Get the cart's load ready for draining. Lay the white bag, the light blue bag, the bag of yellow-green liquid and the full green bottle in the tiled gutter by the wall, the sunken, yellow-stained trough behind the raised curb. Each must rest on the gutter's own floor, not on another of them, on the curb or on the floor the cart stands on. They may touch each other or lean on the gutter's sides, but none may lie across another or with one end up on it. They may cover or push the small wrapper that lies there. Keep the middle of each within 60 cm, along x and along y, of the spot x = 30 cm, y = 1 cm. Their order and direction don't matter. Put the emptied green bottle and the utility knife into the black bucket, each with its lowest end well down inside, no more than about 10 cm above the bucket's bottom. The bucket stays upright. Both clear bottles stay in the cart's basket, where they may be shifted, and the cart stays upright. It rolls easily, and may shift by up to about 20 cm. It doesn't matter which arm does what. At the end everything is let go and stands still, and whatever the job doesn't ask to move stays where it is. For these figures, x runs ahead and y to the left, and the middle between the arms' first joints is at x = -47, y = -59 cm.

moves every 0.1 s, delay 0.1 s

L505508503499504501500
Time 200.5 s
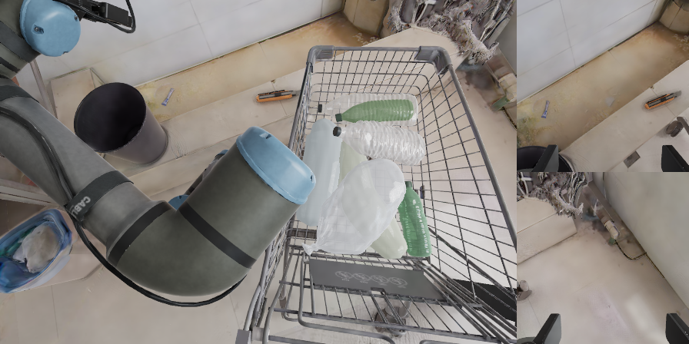C574 R701630300512588546598499478088 L405633376516588545596497472088

L510516505499507501500
L519531510498514502500
L524539512497517502500
L532551516497523502500
L536557517497526502500
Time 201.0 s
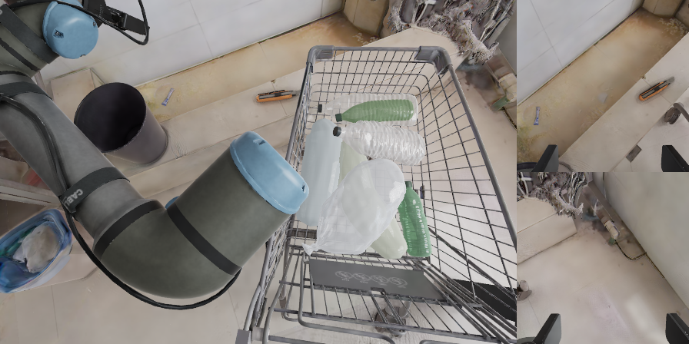C574 R701630300512588546598499478088 L414647381522590538588498452088

L538562519498528501500
L538561519498528501500
L538561519499528500500
L539561519500528499500
L539562519501528498500
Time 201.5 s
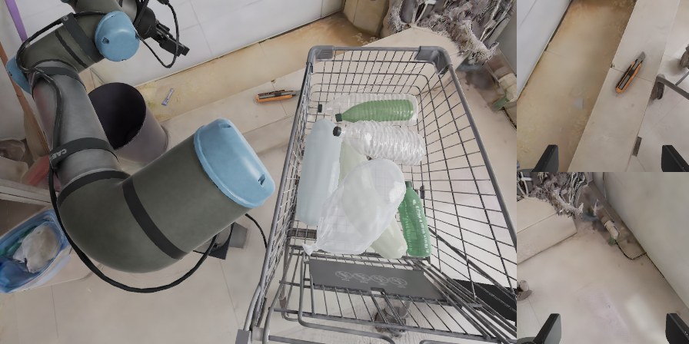C574 R701630300512588546598499478088 L431675389535591523558498419088

L539562519502528497500
L539562518502526496500
L538563517502524496500
L536564514502519496500
L535566512502515497500
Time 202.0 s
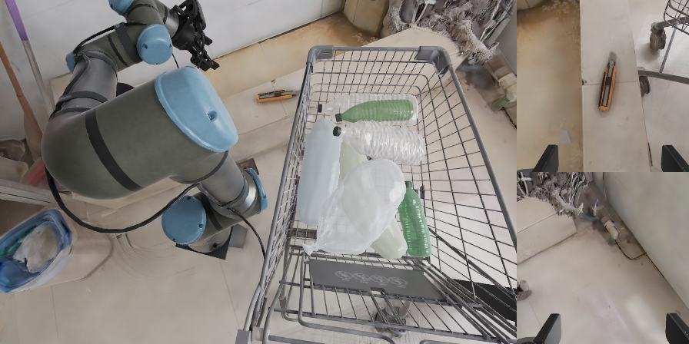C574 R701630300512588546598499478088 L449704398547588509521499402088

L533567509502510497500
L532567507501508498500
L530568504500504499500
L530568503
L526562502
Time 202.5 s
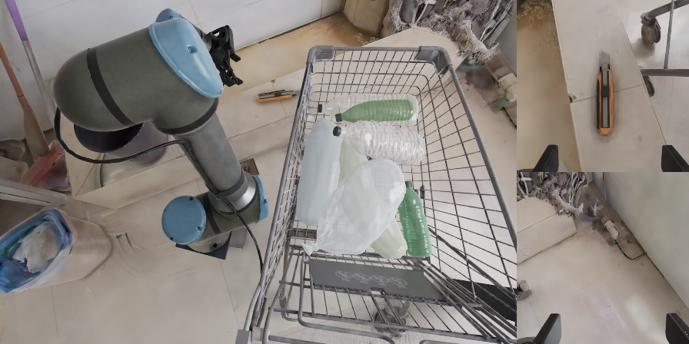C574 R701630300512588546598499478088 L463735401549587505511500401088

L523554502
L517539501
L513528501
L506513500
L503506500
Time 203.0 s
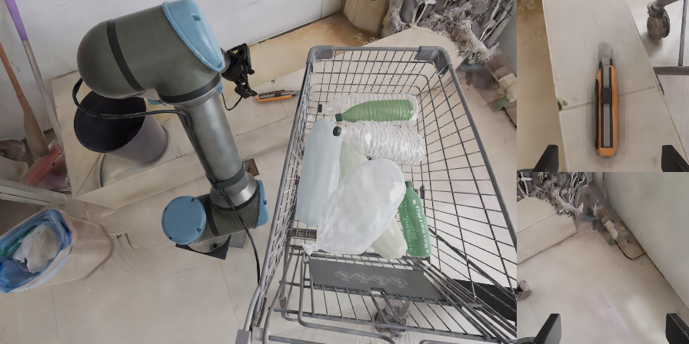C574 R701630300512588546598499478088 L470752401550587505511500401088

hold
hold
L506510501500500500478
L512520502500500500478
L519535502500500500479
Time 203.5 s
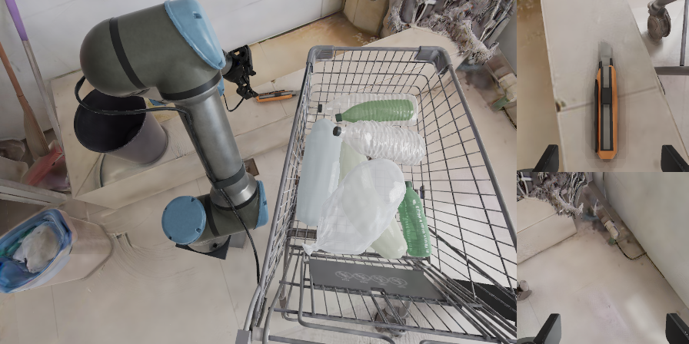C574 R701630300512588546598499478088 L472756402549587505511500401070

L523541503
L521538502
L517529502
L512521502
L511519502
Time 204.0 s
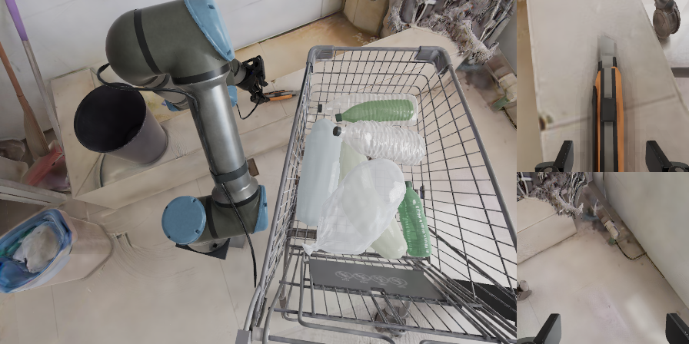C574 R701630300512588546598499478088 L481771402549587505511500401065

L509516501
L509516501
L506509501500499499460
L503504501500500499460
L500500500500500500460
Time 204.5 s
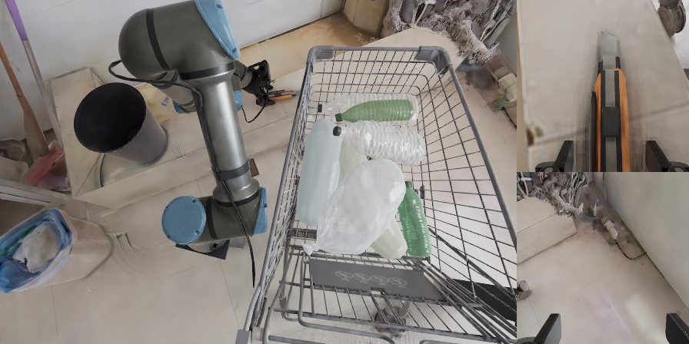C574 R701630300512588546598499478088 L484776403550586505512500401048

L500501500500500500460
L500500500500500500462
L500500500500500500462
L500500499500500500462
hold
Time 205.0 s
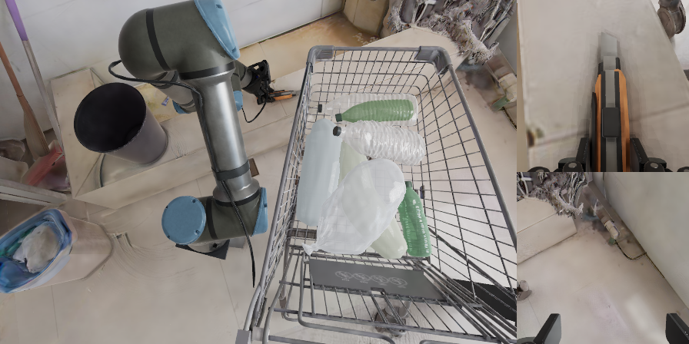C574 R701630300512588546598499478088 L484776403550586505511500401038

hold
hold
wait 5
L499489500
L499478500
L497461500
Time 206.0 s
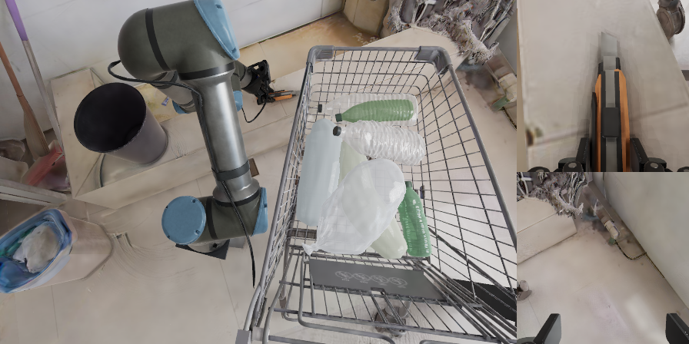C574 R701630300512588546598499478088 L484773403550586505511499401038

L495453499500499501490
L485445496499497502490
L477443492498495503490
L464442487497493505490
L458443485496491506490
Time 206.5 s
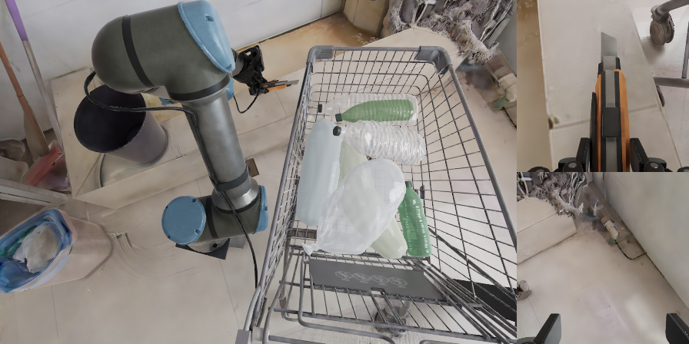C574 R701630300512588546598499478088 L476749400546588505517497401038

L454443483496490506490
L454443483496490505490
L454443483497491506490
L454444483497491506490
L454443483497490506490
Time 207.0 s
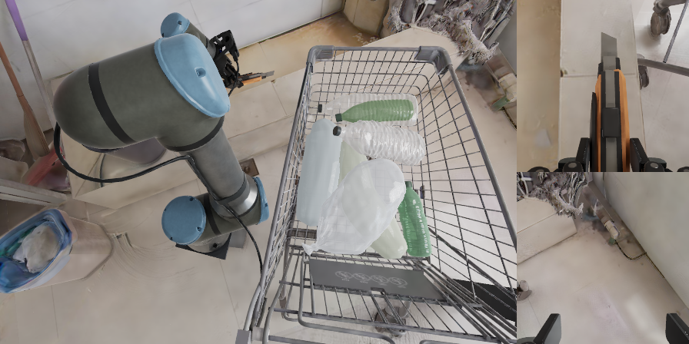C574 R701630300512588546598499478088 L454724391536593506532493406038

L454443484497490506490
L454443484497490506490
L454443484497490506490
L452444483498489506490
L450446482498489506490
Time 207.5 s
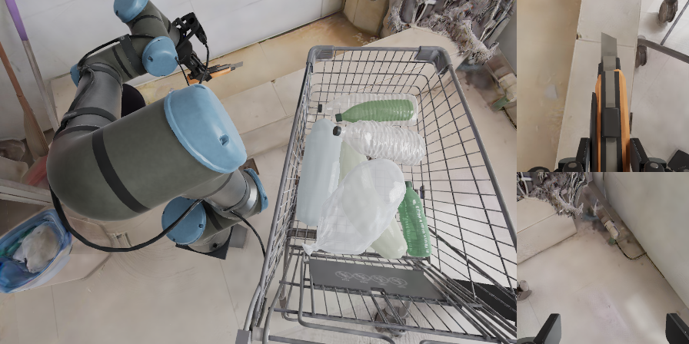C574 R701630300512588546598499478088 L433698383527596506548492413038

L445453480498488507490
L441458478498487508490
L436470476498486509490
L434478475498485509490
L431490474499484508490
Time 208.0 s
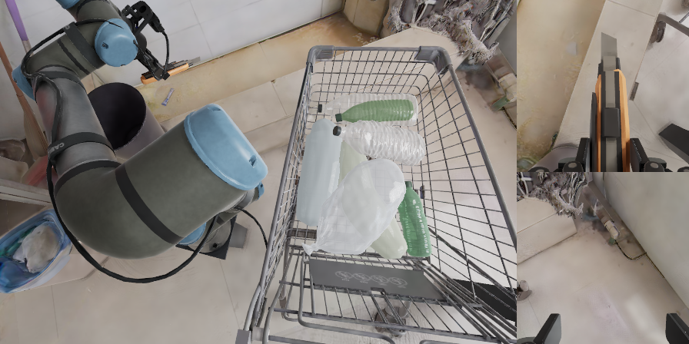C574 R701630300512588546598499478088 L405681372513599506566496425038

L431495474499484509490
L430500473500484509490
L431501473500484509490
L430503473501484509490
L430504474501484509490
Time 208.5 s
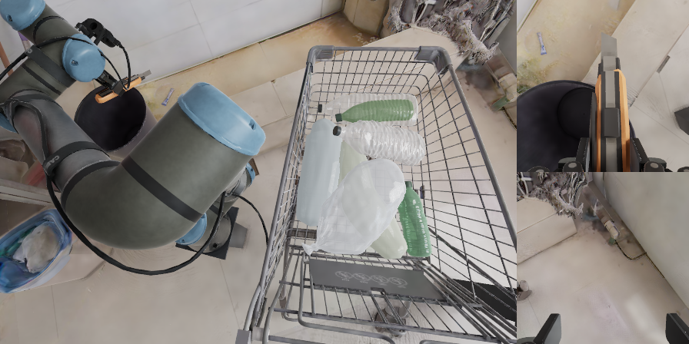C574 R701630300512588546598499478088 L373680360497600507583506445038

L435516475501485508490
L439526476501486507490
L464546486501492504490
L485558495500497502490
L501566501
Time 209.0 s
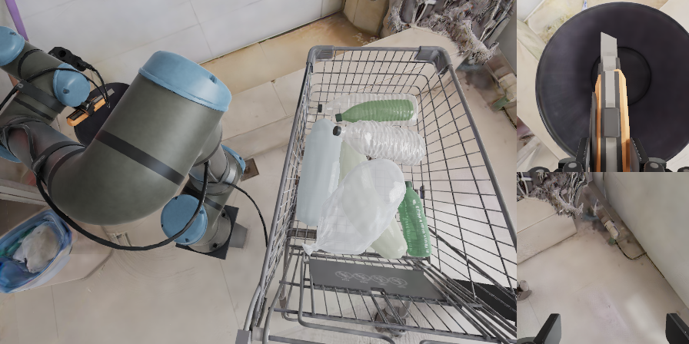C574 R701630300512588546598499478088 L351696352487599507590515460038

L501565501
L501564500
L500564500
L500561500
L500560500
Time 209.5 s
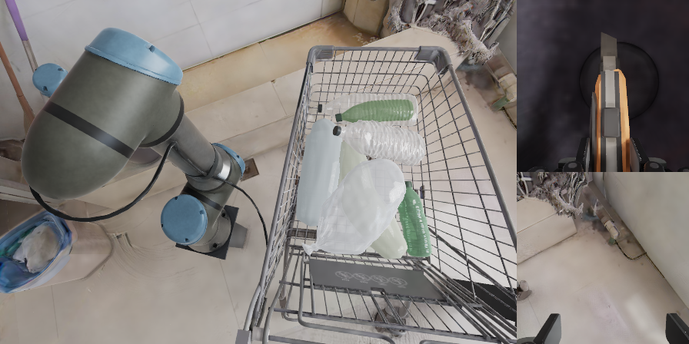C574 R701630300512588546598499478088 L351725352486599507590515460038

L501548500
L500539501
L500530501
L500529501
L501527500
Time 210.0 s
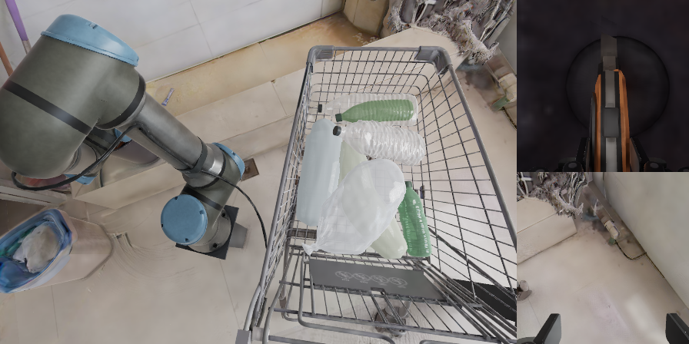C574 R701630300512588546598499478088 L351743352486599507590515460038

L500526500
L501524500
L500522501
L500513501
L500506501
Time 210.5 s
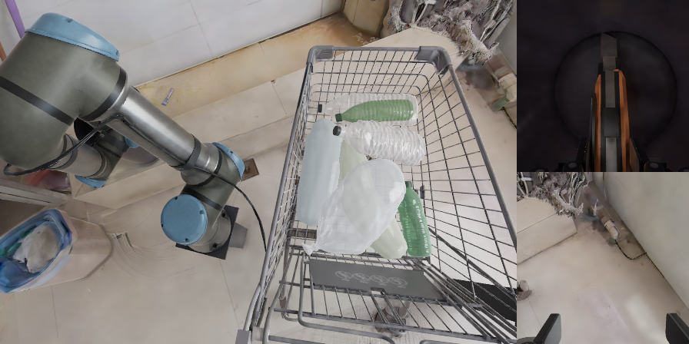C574 R701630300512588546598499478088 L352754352487599506590515460038

hold
hold
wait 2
L500500501500500500524
L500500501500500500524
L500500500500500500524
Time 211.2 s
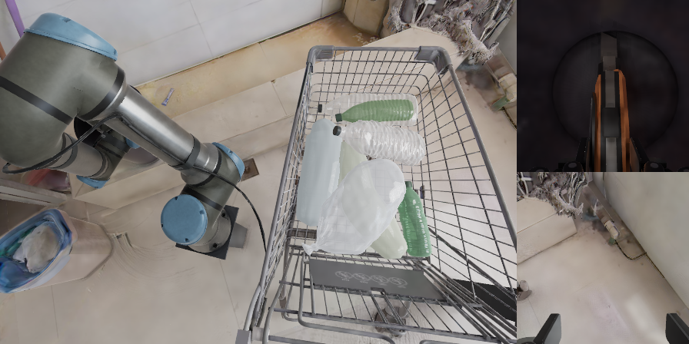C574 R701630300512588546598499478088 L351754352486599507590515460044

L500500500500500500517
hold
hold
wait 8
L500489500
L500477500
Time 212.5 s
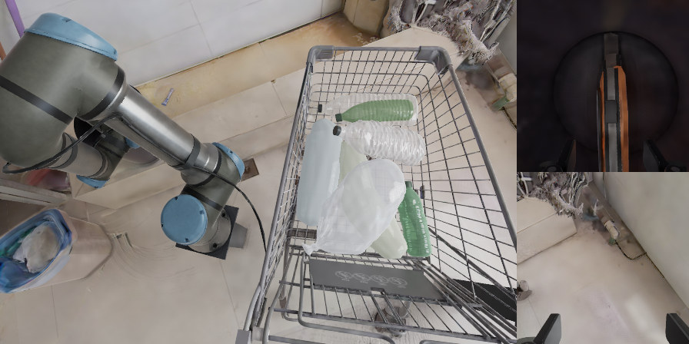C574 R701630300512588546598499478088 L352753352487599506590515460062

L499456500
L499444500
L498430500
L498426500
L498423501
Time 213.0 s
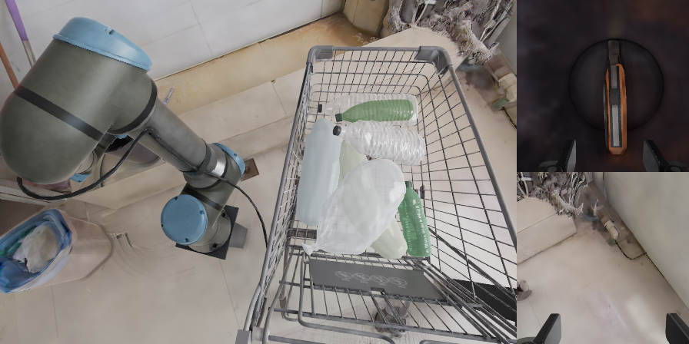C574 R701630300512588546598499478088 L352728352487599506590515460062

L499423501
L499431500
L499438500
L499456500
L499467500
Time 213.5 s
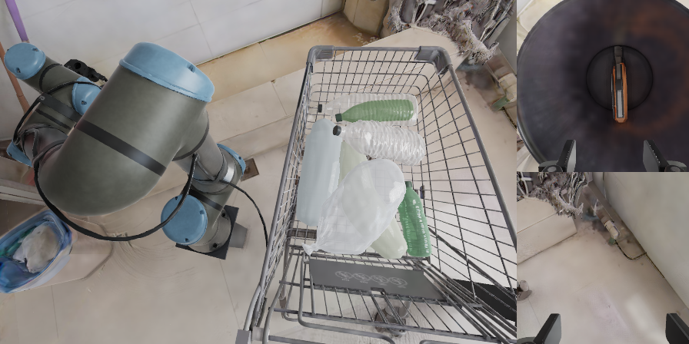C574 R701630300512588546598499478088 L351697352487599506590515460062

L500485500
L500493500
hold
hold
L509495501500497499517
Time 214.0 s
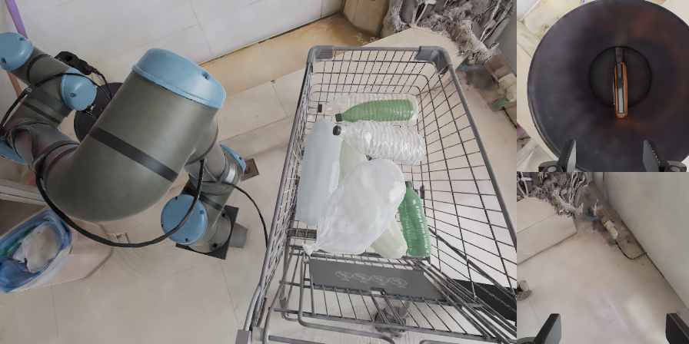C574 R701630300512588546598499478088 L351694352487599506590515460062

L519490502500494499517
L536480503500489498516
L546474504500486498500
L558468505500482497500
L562465506500481497500
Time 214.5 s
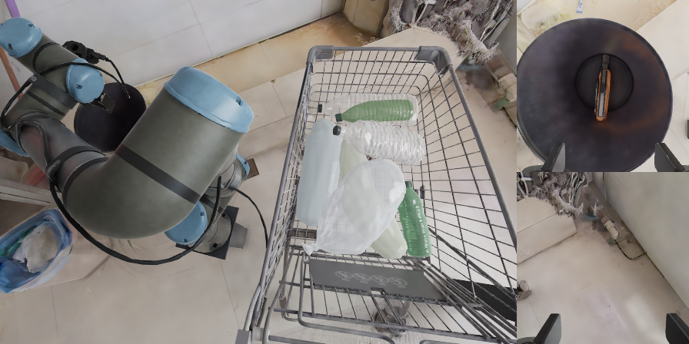C574 R701630300512588546598499478088 L368685353489599504596512476078

L565463506499479497500
L566463506499479497500
L566464506499479497500
L566464506499480497500
L566465506498480497500
